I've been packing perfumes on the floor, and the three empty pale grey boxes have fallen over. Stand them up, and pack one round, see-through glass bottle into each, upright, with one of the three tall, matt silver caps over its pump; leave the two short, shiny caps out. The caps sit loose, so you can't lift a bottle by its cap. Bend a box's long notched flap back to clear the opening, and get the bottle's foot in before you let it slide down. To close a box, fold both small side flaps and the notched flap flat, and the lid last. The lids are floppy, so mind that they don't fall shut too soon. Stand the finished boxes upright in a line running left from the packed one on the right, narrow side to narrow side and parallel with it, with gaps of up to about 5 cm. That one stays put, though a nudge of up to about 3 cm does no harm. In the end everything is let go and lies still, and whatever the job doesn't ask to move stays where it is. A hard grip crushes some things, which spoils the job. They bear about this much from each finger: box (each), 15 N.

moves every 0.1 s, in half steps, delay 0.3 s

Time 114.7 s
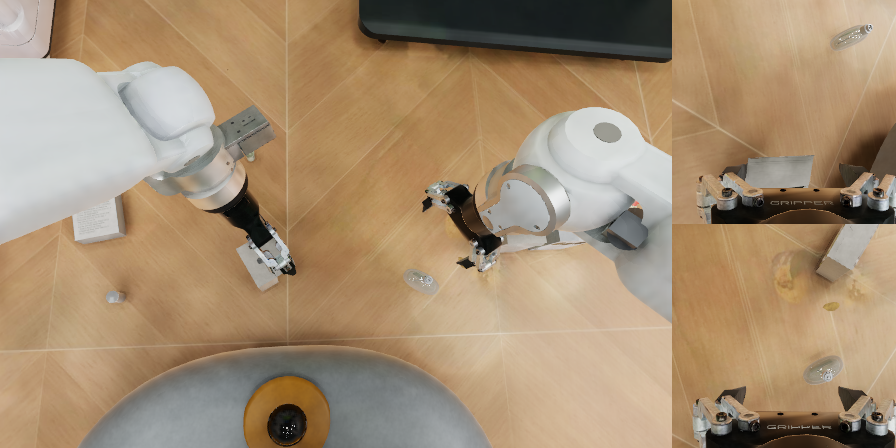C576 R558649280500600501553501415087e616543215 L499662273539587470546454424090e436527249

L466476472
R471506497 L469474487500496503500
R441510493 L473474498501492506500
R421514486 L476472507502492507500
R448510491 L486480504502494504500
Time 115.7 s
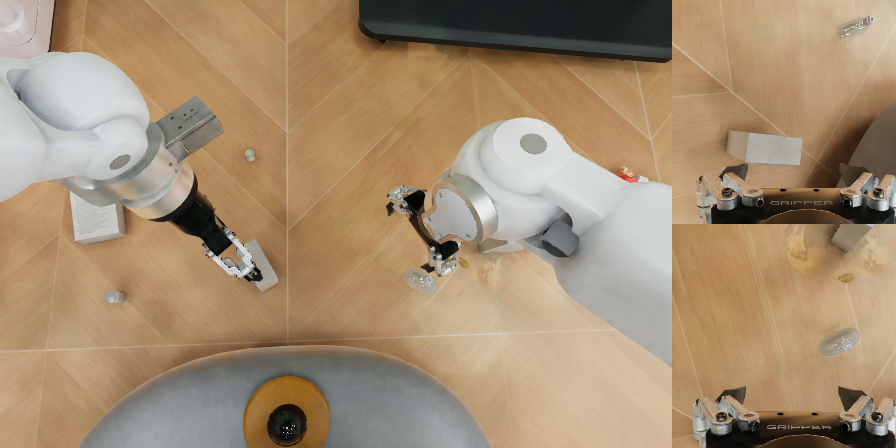C576 R541652278500600501553501415087e607549219 L484654271535591476558459429090e420513250

R445510494 L461516512501482511500e499490502
R424512489 L450518513503480513500e497486503
R448510494 L464512509502490510500
R451510493 L465512508504488508500
R444510495e457506524 L457516514504482511500
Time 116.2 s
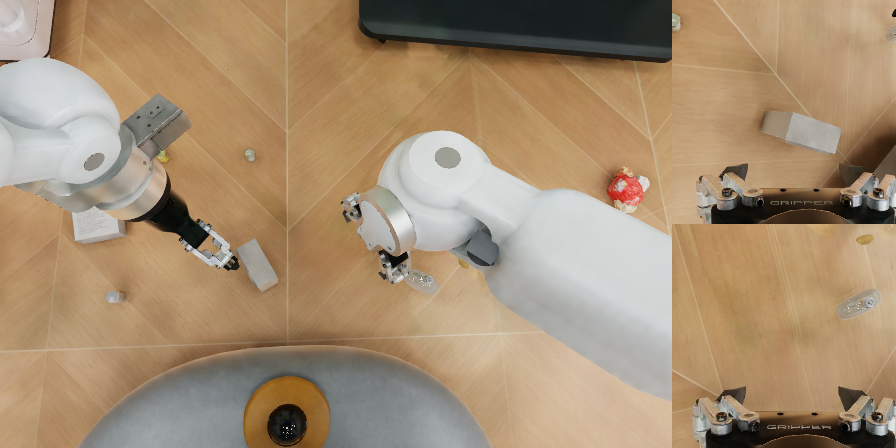C576 R526655275500600501553501415087e598554223 L474657275529594483572467439090e417512249

R424512489e446508525 L450518513504478511500e493494499
R449508496 L471512507502486507500e508490506
R451508496 L462512508504488508500
R443512497 L459514515505482509500
R424512492 L449516515505478509500
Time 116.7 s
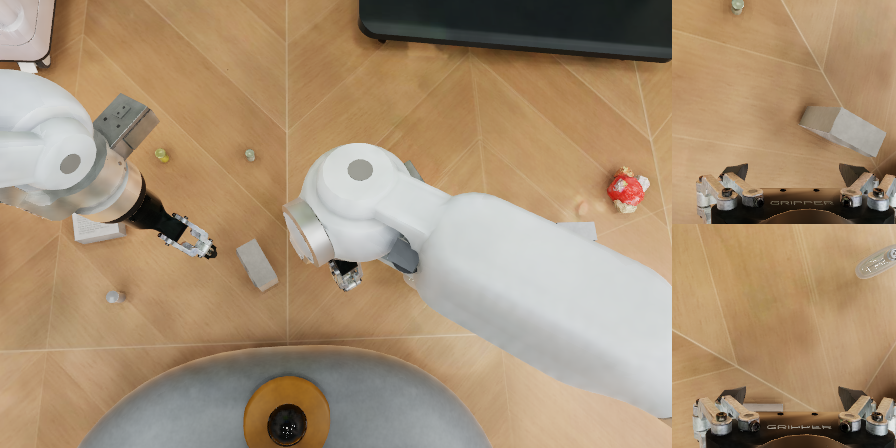C576 R511657273499600500553501415087e586557227 L464660277524597489582474450090e415511248

R450508495 L470512509503486505500
R453508495 L471512507503486505500e503498503
R443512497 L463516514505482507500e502500501
R424512492 L446520515505482512500
R450508495 L463514511505486507500
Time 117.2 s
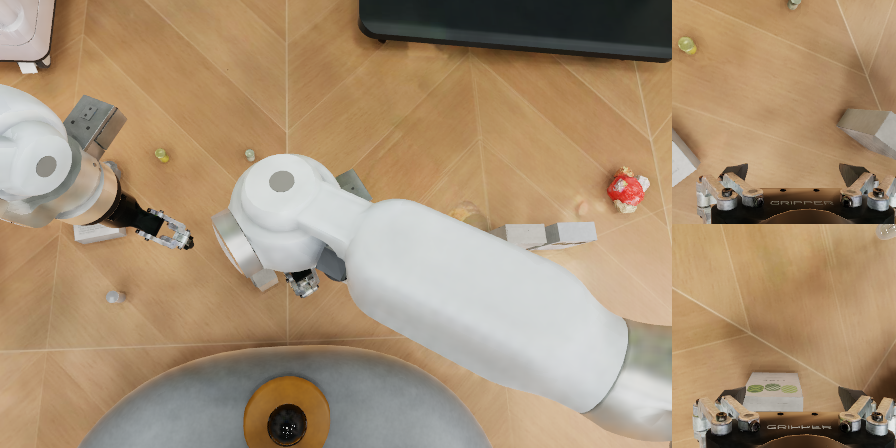C576 R499660272500600501553501415087e575559229 L455663281519598497591481463090e413511247

R482504500 L460516511505482507500
R502502504e500490513 L445520520508472509500
R502502504e501488514 L452518515508478506500
R505500507 L450518513508478506500
R506500505 L444520521511474509500
